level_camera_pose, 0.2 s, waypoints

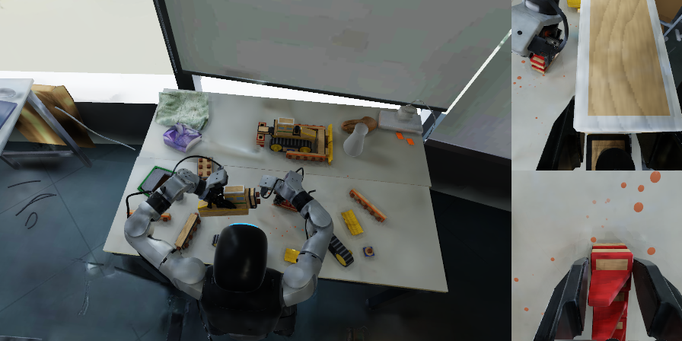R 86 1068 509, -22 97 10, 35 -2 94, 31. L -68 907 420, 84 51 -17, -3 -26 -96, 31. Camera 1107, 0 86 51, 100 0 0
R521767377478597510535498594031 L483727355584551483497474404031

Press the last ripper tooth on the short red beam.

R520767376477597509534499594000 L483727355584551483497474404000
